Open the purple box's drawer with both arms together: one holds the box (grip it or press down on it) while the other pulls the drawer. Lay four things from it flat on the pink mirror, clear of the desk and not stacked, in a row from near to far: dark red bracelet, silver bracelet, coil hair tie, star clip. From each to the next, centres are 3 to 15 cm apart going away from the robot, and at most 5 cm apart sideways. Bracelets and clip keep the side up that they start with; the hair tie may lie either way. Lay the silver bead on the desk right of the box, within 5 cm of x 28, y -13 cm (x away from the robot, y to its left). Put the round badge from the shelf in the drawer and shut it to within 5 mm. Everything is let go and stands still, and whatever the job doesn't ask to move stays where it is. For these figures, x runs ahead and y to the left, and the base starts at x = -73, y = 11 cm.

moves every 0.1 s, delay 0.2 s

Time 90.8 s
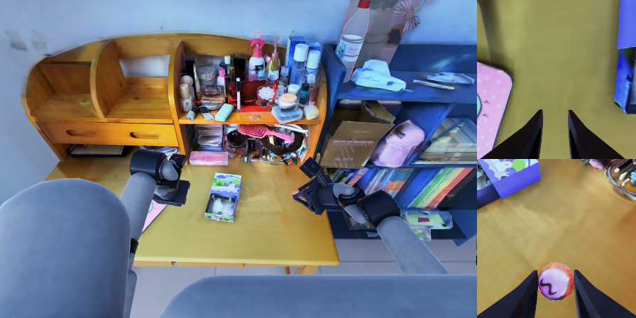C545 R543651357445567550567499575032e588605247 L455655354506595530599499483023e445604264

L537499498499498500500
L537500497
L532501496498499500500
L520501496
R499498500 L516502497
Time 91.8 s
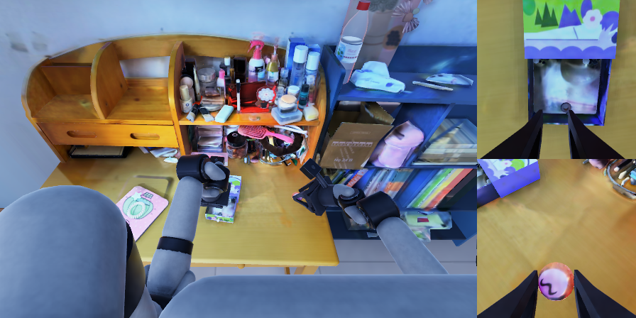C545 R545649357444567549566499575032e590603248 L483654352505596529599499487023e467607265

L503504498
L502506498
L504507498
L504507499
R499498500 L502506499
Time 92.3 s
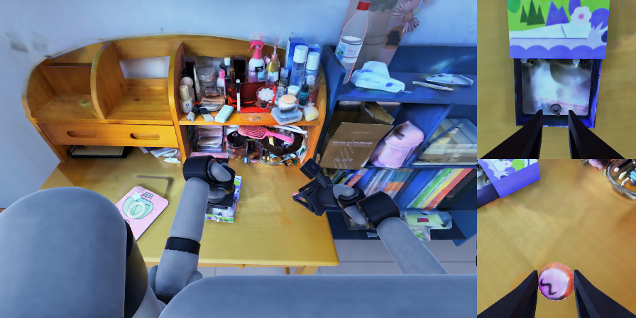C545 R545649357444567549566499575032e590603248 L486655352505596528599499487023e470607266

R499498500 L500503500
Le507500498
R499498500 Le507500499
R499498500 L502500498
L502498499
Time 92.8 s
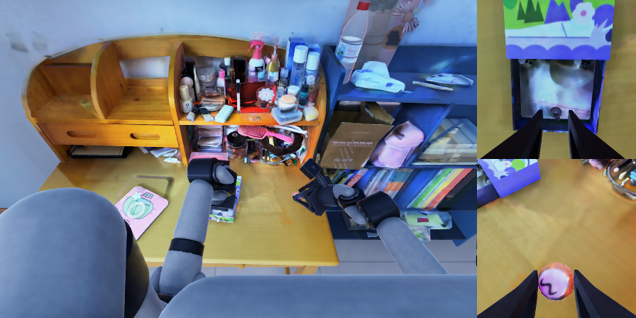C545 R545649357444567549566499575032e590603248 L486658352503596527599500487023e472607265

L501499499
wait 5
L501498500
L501498500
hold
hold
hold
L499504500497500500500
L498509499493500501500
L497513499491500501500
L495510502493499501500
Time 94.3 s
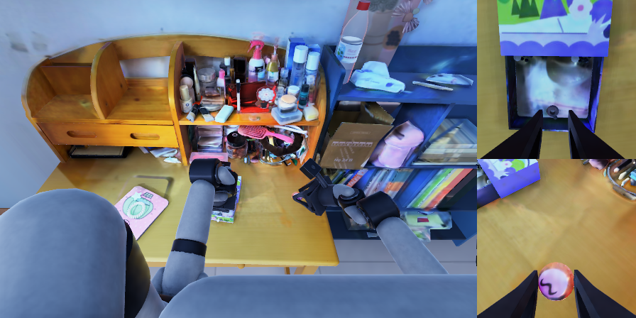C545 R545649357444567549566499575032e590603248 L487659351504597524599499487023e473607266

L496509502494499501500
L499510501494500501500
L498505502496500501500
L498500502
L498499501
